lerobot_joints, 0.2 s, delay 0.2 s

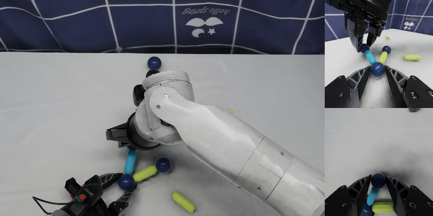R joints -43 -76 26 -77 114 47 -60, 446 70 34, 19 31 -93, 26 -93 -26, 35. L joints 115 -93 -97 -107 21 10 -49, 359 87 18, 66 -58 -47, -66 -75 0, 34. Camera 104 6 815, 48 1 -88, 1 -100 0
{"right_j1.pos": -42.8, "right_j2.pos": -76.1, "right_j3.pos": 26.0, "right_j4.pos": -77.2, "right_j5.pos": 114.5, "right_j6.pos": 46.7, "right_j7.pos": -60.1, "right_grip.pos": 43, "left_j1.pos": 114.7, "left_j2.pos": -92.7, "left_j3.pos": -97.4, "left_j4.pos": -107.4, "left_j5.pos": 21.3, "left_j6.pos": 9.7, "left_j7.pos": -49.4, "left_grip.pos": 43}

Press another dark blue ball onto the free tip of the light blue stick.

{"right_j1.pos": -41.4, "right_j2.pos": -75.9, "right_j3.pos": 22.7, "right_j4.pos": -75.4, "right_j5.pos": 114.1, "right_j6.pos": 44.7, "right_j7.pos": -56.7, "right_grip.pos": 25, "left_j1.pos": 114.7, "left_j2.pos": -92.7, "left_j3.pos": -97.4, "left_j4.pos": -107.4, "left_j5.pos": 21.3, "left_j6.pos": 9.6, "left_j7.pos": -49.5, "left_grip.pos": 25}
